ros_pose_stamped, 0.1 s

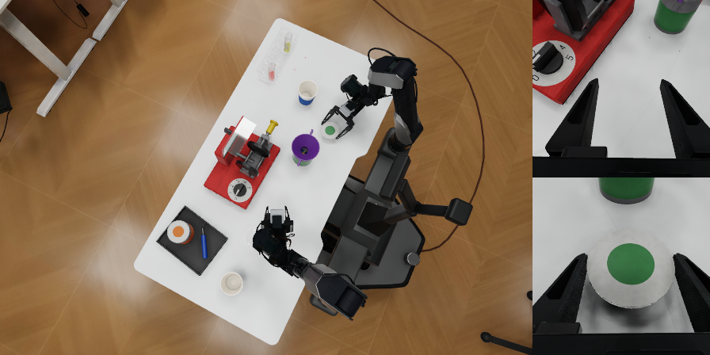R 266 -233 29, 32 87 -37, 94 -35 1, 74. L 307 167 149, 40 -77 -51, -88 -47 1, 54. Camera 254 331 1357, 11 -20 -97, -89 -46 -1
right_pose: {position: {x: 0.2664, y: -0.2332, z: 0.0293}, orientation: {x: -0.678, y: -0.475, z: -0.462, w: 0.319}}
right_gripper: {position: 0.0737}
left_pose: {position: {x: 0.3071, y: 0.1673, z: 0.1485}, orientation: {x: 0.744, y: -0.446, z: 0.423, w: 0.262}}
left_gripper: {position: 0.0540}

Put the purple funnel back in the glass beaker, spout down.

right_gripper: {position: 0.0650}
left_pose: {position: {x: 0.3072, y: 0.0935, z: 0.1503}, orientation: {x: 0.685, y: -0.528, z: 0.393, w: 0.311}}
left_gripper: {position: 0.0454}
